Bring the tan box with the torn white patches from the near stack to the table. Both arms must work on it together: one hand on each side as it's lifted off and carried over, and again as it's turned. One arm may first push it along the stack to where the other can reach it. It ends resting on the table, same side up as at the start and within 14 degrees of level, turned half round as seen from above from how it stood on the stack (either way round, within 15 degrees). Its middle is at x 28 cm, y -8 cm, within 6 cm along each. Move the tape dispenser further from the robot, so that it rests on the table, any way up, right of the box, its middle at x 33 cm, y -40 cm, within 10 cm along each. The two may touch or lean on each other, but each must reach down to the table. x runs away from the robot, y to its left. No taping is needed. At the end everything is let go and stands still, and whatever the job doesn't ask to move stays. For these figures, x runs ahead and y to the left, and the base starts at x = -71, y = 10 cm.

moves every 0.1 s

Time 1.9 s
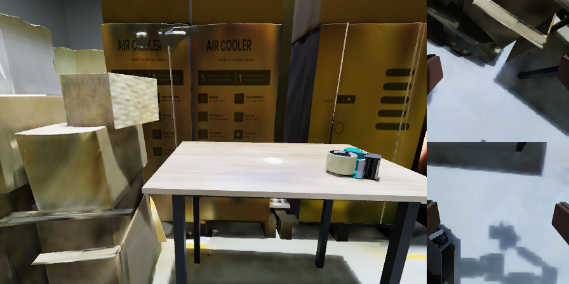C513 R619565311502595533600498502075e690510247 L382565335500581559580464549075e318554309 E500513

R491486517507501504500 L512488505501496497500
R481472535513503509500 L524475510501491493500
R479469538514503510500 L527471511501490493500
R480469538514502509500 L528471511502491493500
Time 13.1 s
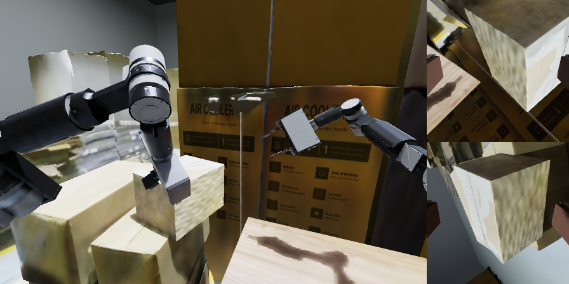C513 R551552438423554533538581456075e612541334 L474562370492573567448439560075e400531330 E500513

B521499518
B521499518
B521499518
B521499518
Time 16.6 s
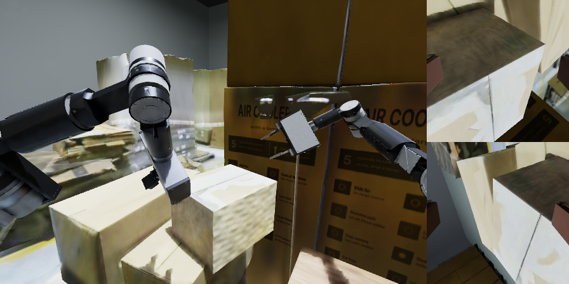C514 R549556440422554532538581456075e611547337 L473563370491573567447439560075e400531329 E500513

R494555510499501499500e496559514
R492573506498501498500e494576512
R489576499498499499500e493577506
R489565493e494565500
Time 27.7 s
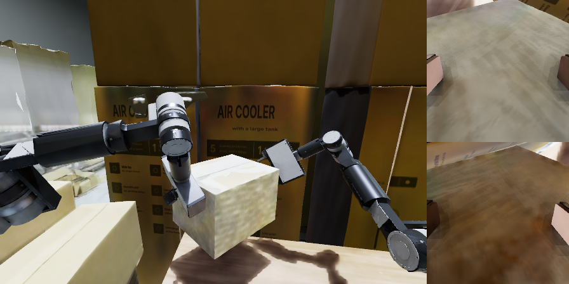C513 R537578435424557533539579452075e603579339 L479578387496575566448442563075e399533334 E500513

R499499499 B495492477
R498499499 B494492477
R498499499 B494492478
R499498499 B494492478
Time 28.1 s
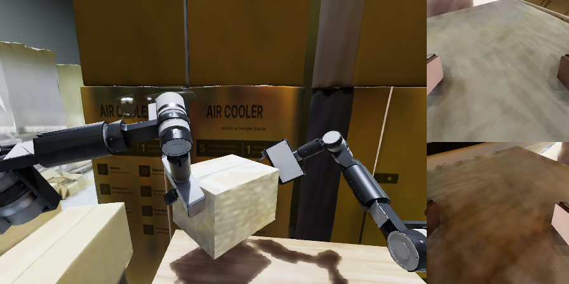C513 R539578440424557531540579453075e606579345 L481579390495575566447442562075e402533336 E500513

R499498499 B495492478
R498499499 B495492478
R498499499 B495492478
R499499499 B495492478
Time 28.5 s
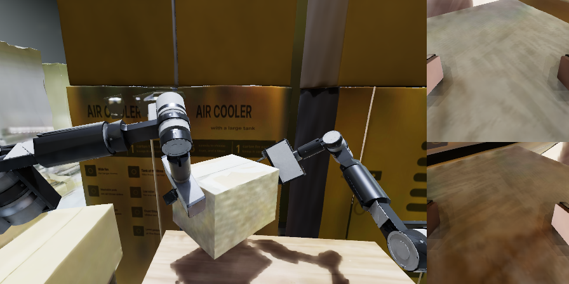C513 R538576435424557532539579452075e604576339 L480576387496575566448442563075e400531334 E500513

R499499499 B495492477
R498499499 B495492477
R498499499 B495492477
R499499499 B495492478
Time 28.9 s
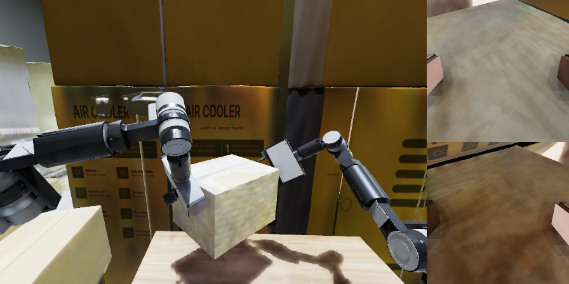C513 R542576434425557533538579452075e607577338 L483577386496575566448442563075e403531334 E500513

R499499499 B494492478
R498498499 B494492478
R498498499 B494492478
R499499499 B495492478
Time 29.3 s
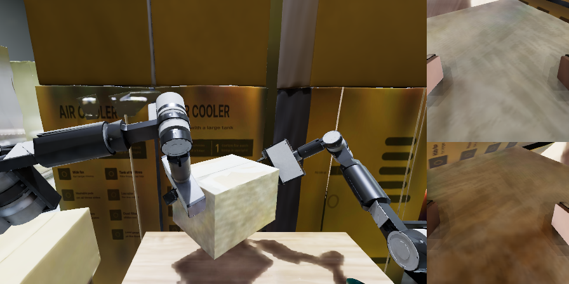C514 R542582438424557533539579452075e607583342 L483583390496575566448442563075e403537338 E500513

R499499499 B495492477
R498499499 B495492477
R498499499 B495492478
R499499499 B495492478
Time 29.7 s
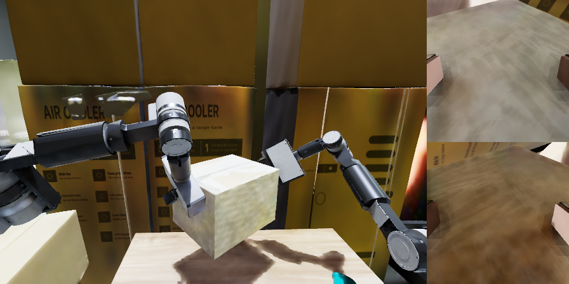C514 R539581433425557534538579451075e603582335 L480582385497575566449442564075e399536335 E500513

R499499499 B495492478
R498498499 B495492478
R498498499 B495492477
R499499499 B495492477
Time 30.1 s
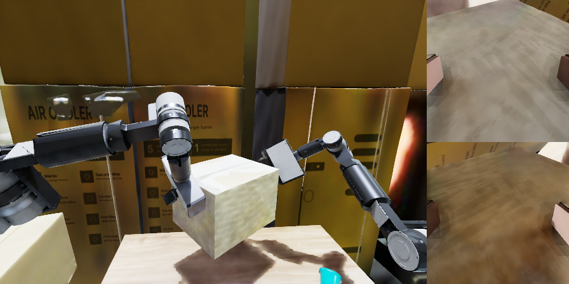C512 R540574435424557531539579453075e607575340 L482575386495575566447442562075e403529332 E500513

R499499498 B495491477
R498499499 B495491477
R498499499 B495491478
R498498499 B495492478
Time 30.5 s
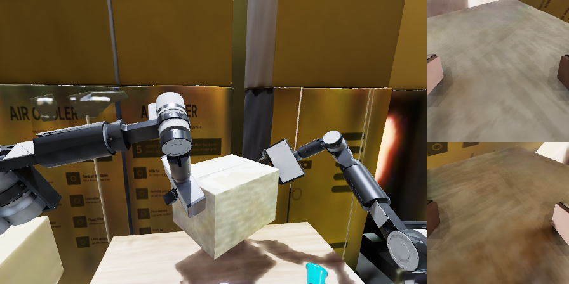C513 R540577434424557532539579452075e605578338 L481577385496575566448442563075e402532332 E500513

R499499499 B495492478
R499499499 B495492478
R498499499 B496493483
R498498499 B497495489
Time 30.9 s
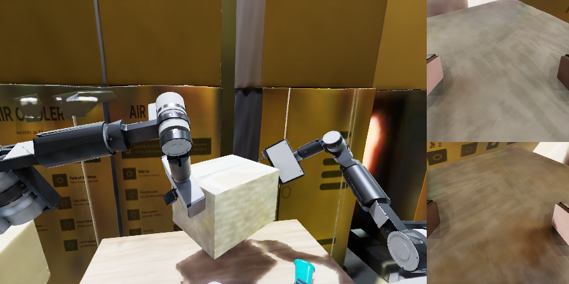C513 R540577435425557533538579452075e604578338 L481578387497575566449442564075e400532335 E500513

R499498499 B498497494
R499499499
R498499499
R498499499
R499499499
R500502494500503500500 L497503502500504500500
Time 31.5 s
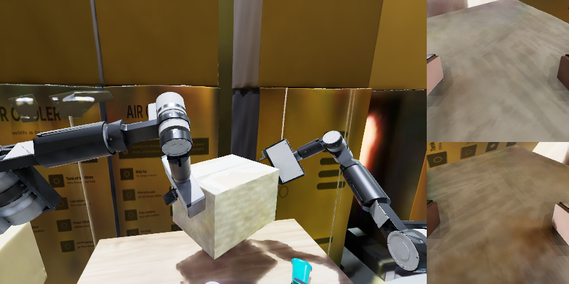C513 R539577435425557534538579452075e604580338 L480578387497575566449442564075e399533335 E500513

R502505490500506500500 L493506505500507500500
R503508489499507501500 L492507506500507500500
R501506492499505501500 L495505504500505500500
R501506492500505500500 L495504504500506500500
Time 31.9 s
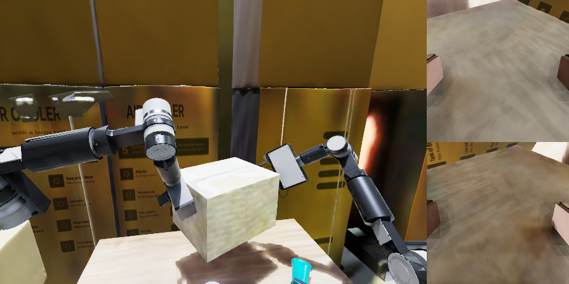C513 R541580431428557541533579448075e605591336 L477581389503575566455442568075e392536337 E500513

R502506489500507500500 L494506505500507500500
R502507488499507500500 L493507506500507500500
R501505491499505500500 L495505505500506500500
R500505492500505501500 L496505504500505500500
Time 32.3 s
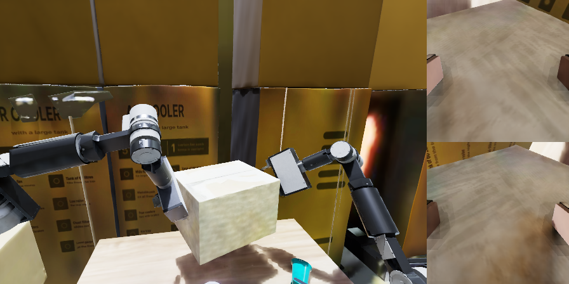C513 R542583427433557547528579445075e606600334 L474584391510575565462442572075e385540338 E500513

R501506489500506501500 L495506505500507500500
R501508488499507500500 L494506506500508500500
R500505491500505500500 L495505505500505500500
R499505491500505501500 L496505505500505500500
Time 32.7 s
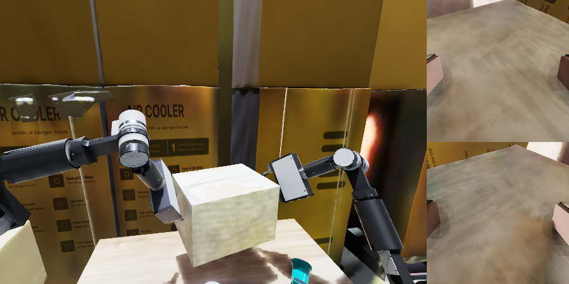C513 R543586423438557554523579443075e607608331 L472586394516575564469442576075e378544339 E500513

R500507489500507501500 L496506506500507500500
R500507488500507500500 L495507506500507500500
R499505490499505500500 L496505504500506499500
R499505490499505501500 L497505504500506500500
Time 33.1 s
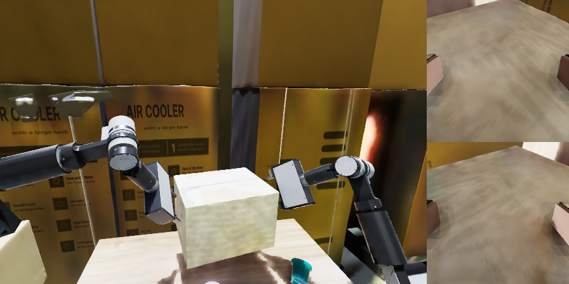C513 R543589418443557559517579441075e606614329 L470589396522575562477442578075e372548339 E500513

R499506489500506501500 L497506506500506500500
R499506488500506500500 L496507506500507500500
R498505490500505500500 L496505505500506500500
R498505490500505501500 L497505505500505500500
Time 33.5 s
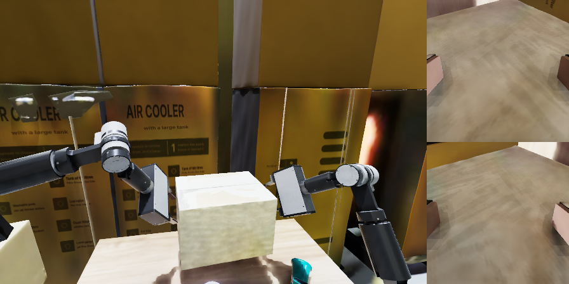C513 R543591414449557564511579439075e605619326 L469592399528575560485442580075e367552339 E500513

R498506489500506501500 L497506506500506500500
R498506488500507500500 L497507506500507500500
R498504490500506500500 L498506505500506500500
R497504490500505501500 L498505505500506500500
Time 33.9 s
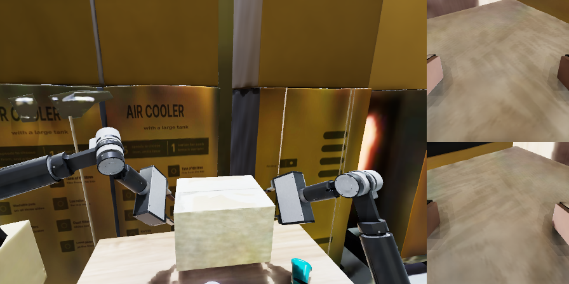C513 R543594409456557569506579439075e604624323 L467595402533575557492442581075e363557339 E500513

R497506488500506501500 L498506505500507500500
R497506488500506500500 L498506506500507500500
R497505490500505500500 L498505505500506500500
R497505490500506501500 L499506505500506500500
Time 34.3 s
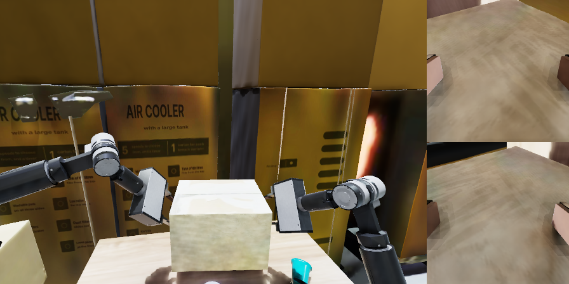C513 R543597405463557573500579439075e601627321 L466597405539575553500442581075e360561338 E500513

R497506488500506501500 L499506506500506500500
R496506488500506501500 L499506506500506500500
R496504490500505500500e500502498 L499505505499506499500
R496504490500505500500e501501499 L499506504499506499500
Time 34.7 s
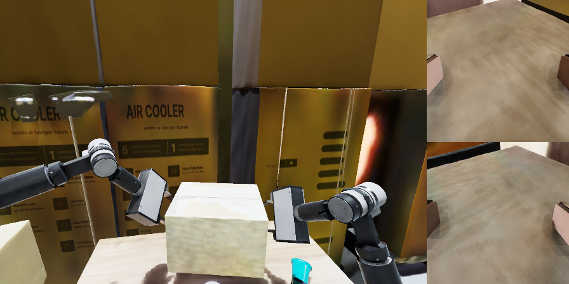C513 R542600400470557576494579439075e599630318 L466600407544575549508442581075e358565338 E500513

R497505489500506500500 L500506505500506500500
R495506488500506501500 L500506506500507500500
R495505490500506501500 L500506505500506500500
R495505490500506500500 L500506504500506500500
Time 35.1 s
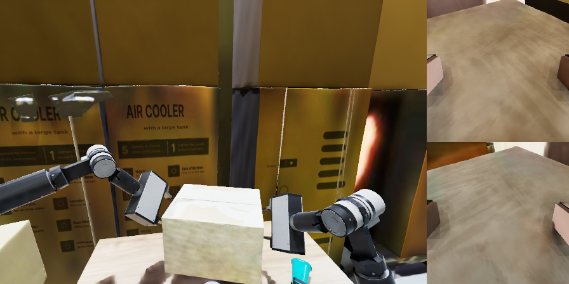C513 R541603396477557579488579440075e597632316 L466603410548575545516442580075e358569338 E500513

R495505489500506500500e498500499 L501505505500507500500
R495505488500506501500e500499500 L501506506500507500500
R496504490500505501500 L501506505500506500500
R495505491500505500500 L501506504500506500500
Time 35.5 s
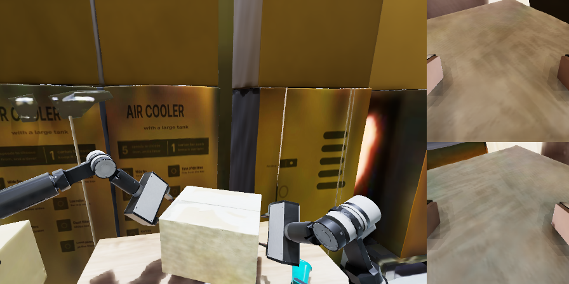C513 R539605391485557581482579441075e595632316 L466606412552575540524442578075e359573338 E500513

R494506490500506500500 L502505505500506499500
R494505489500506501500 L502506505500506499500
R494504490500506501500e499496502 L502506504500506500500
R494505490500506500500e501494504 L502505504500506500500
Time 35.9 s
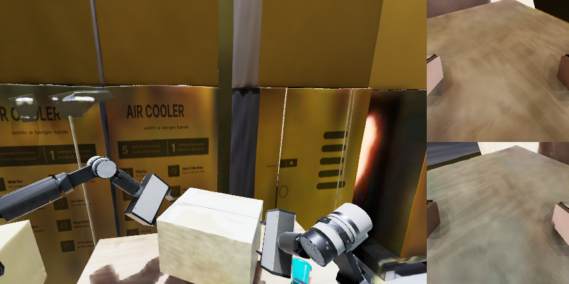C513 R537608386493557582476579443075e592633315 L466609415556575535531442575075e360576339 E500513

R495505490501506500500 L503505505499506500500
R493505489500506500500 L503506505499507500500
R494505490500505500500 L503505504500506500500
R493505491500505500500e499494504 L503506504500505500500
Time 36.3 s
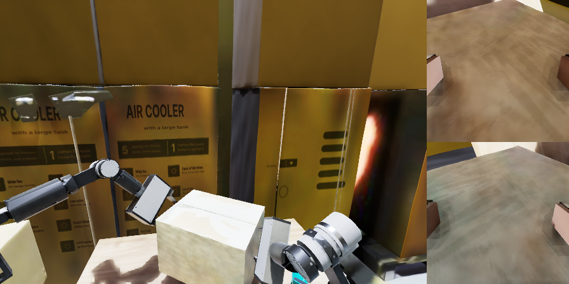C513 R535611382500557582471579445075e588632314 L467611417559576529538442572075e364578340 E500513

R493506491500506500500e498491506 L503506504500506499500
R494504492501505500500 L503505503500506499500
R495504492500504500500 L503505503500505500500
R495504494500504500500 L503505503500504500500
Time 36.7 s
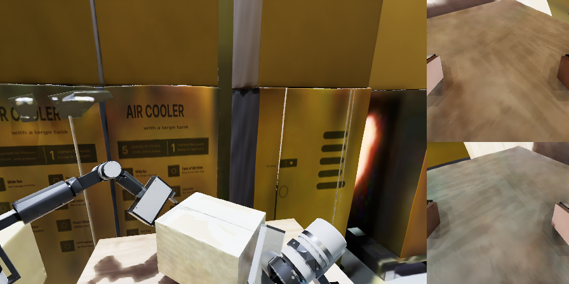C513 R533613379507557582467579448075e586631314 L468614419561575524544442569075e367580340 E500513

R495505495500503501500 L503505502500504500500
R495505495500503501500 L503505501500503500500
R496504495500503500500 L503504501500503500500
R496503496500502500500 L502503501499503500500
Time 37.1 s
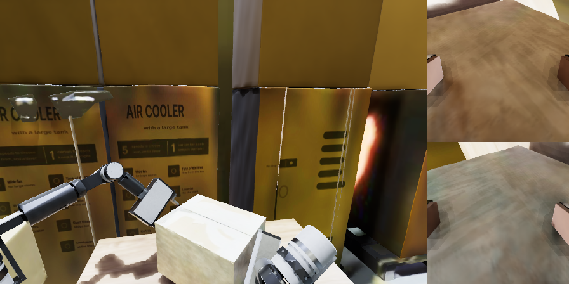C513 R531616376511557581464579450075e583631313 L468616420562575521547442567075e370582341 E500513

R497503497500502500500 L502503501499502499500
R498503497 L502503501500502499500
R498503498501501500500 L502503500
R498503498501502500500 L502503500500501500500
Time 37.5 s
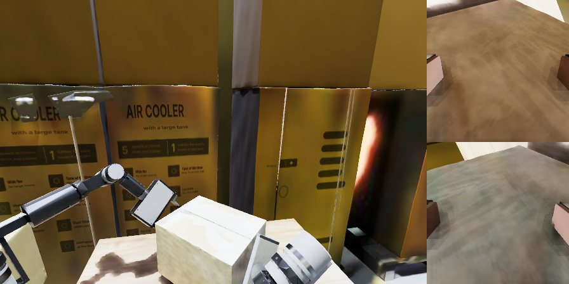C513 R530617375513556581463579451075e582632312 L469618420563575520548442566075e372582341 E500513

R497503498 L501502500
R498502499 L502502500500502500500
R498502499500501501500e493505493 L502502500
R498501499e492505493
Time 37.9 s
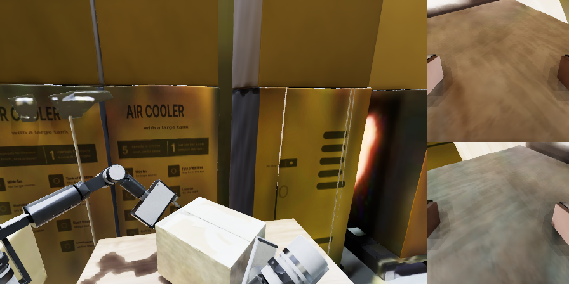C513 R530619375514557581462579452075e580634310 L469619421563575519550442565075e373583341 E500513

R499501499 L501501499
R499501500 L501502499
R499501500 L501501500
R499501500 L501501500
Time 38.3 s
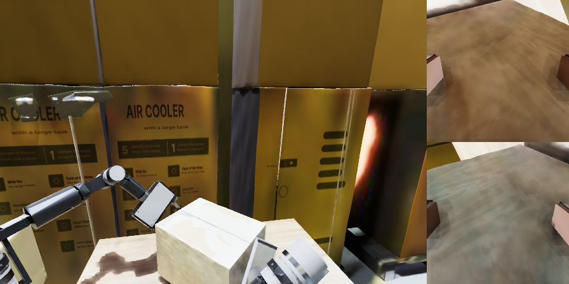C513 R529619374514557581462579452075e580634309 L469620421563575519550442565075e373583341 E500513

R499502500 L502501499
R499502500500501500500 L502501499
R499501500e495502495 L501502499
R499501499 L501502499499501500500
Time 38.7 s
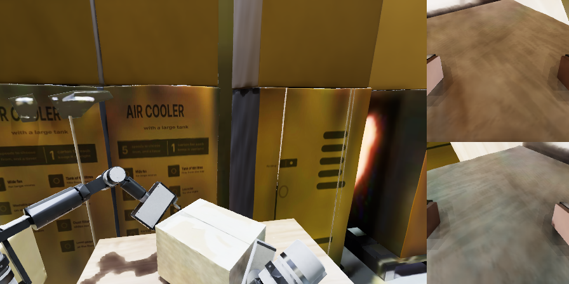C513 R529621374515557581462579452075e579635308 L469621421563575518550442564075e373584341 E500513

R499502499 L501501499
L502501500
R499501500 L501501500
L501500499
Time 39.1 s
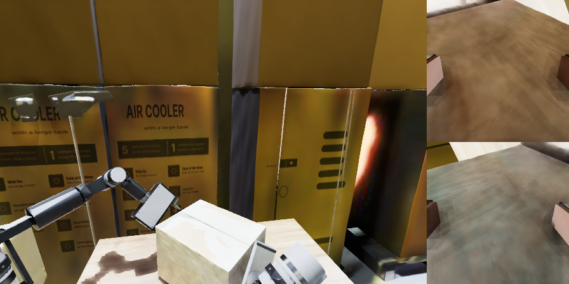C513 R529621374515557581462579452075e579636308 L469622421563576518551443564075e374584341 E500513

hold
hold
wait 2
R504499497 L496499503500501499500
R509499493500501499500 L492499506
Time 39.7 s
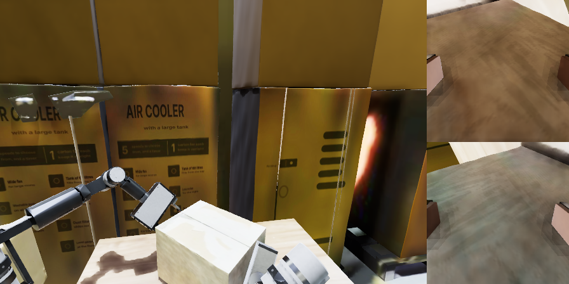C513 R530621373515557581461579452075e580636307 L468622422564575517551442564075e373584341 E500513

R507500495 L494500505
R506500502500496499500 L493500499500497500500
R510500506501492500500 L490500494498494500500
R512500508501492500500 L487501493497493501500
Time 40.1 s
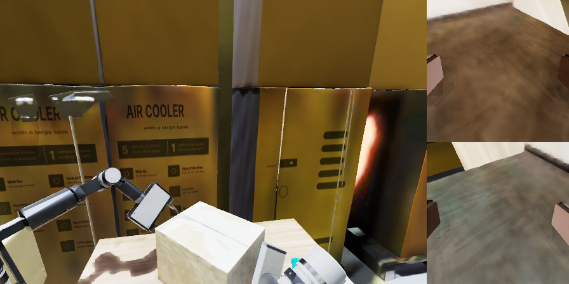C513 R534621374509556582465579450075e586638308 L464622421563575519547444568075e369585340 E500513

R512501507500493499500 L488500494498493501500
R511500507500493499500 L488500494498493501500
R511500508500493500500 L488500493497493501500
R512500508500493500500 L488500493497494500500
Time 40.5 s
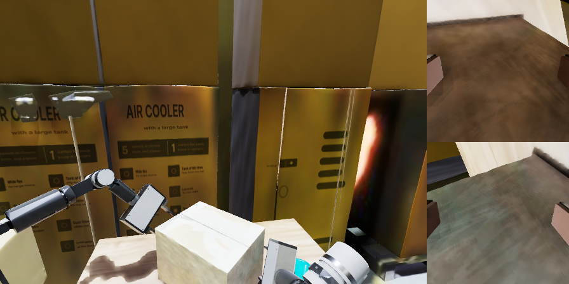C513 R538622377500556583472580446075e596640308 L459622418559577523540447575075e362585338 E500513

R512501507501493499500e530498507 L488500493498494500500
R509501505501496500500e526495508 L491500495498495501500
R508499507500496500500 L492500495498496501500
R508499509500493499500 L491500492498494500500
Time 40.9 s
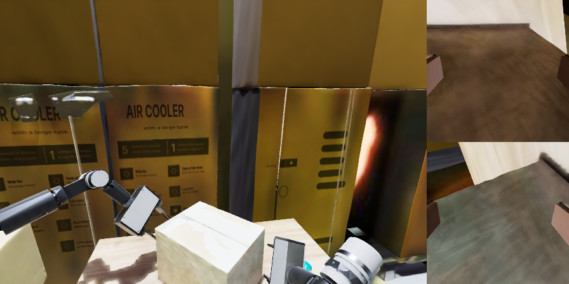C513 R542622380492555583477580444075e608639310 L455623415557578525533450580075e357584337 E500513

R510500510501493499500 L490500491498493500500
R511500511501494500500 L490501491497494500500
R509500508500495500500 L492500493498496500500
R508500507500495500500e524491503 L493500493499495500500
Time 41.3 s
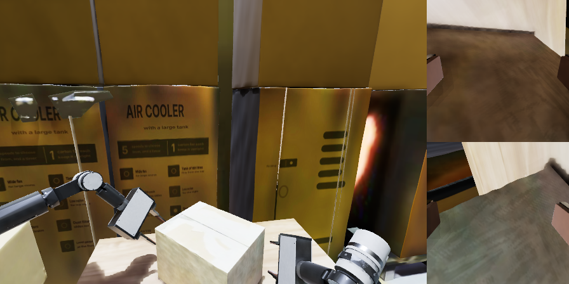C513 R545622383484555582482580443075e621635313 L451623412554579528526453584075e351584335 E500513

R509499510501494500500 L493500491498494500500
R510500511500494499500 L492500490497494500500
R510501511500494499500 L492500489497494500500
R509500510501495500500e527489501 L493500491498495500500
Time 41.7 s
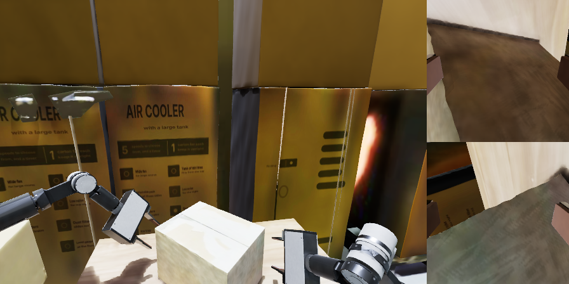C513 R549622388476554581488581442075e632633312 L448623407552580529518456588075e347583333 E500513

R506500510500494500500e526486502 L496500490498494500500
R504500513500493499500 L498500488498493500500
R504500514501493499500 L499500487498494500500
R503500514501493500500 L500500487497494499500
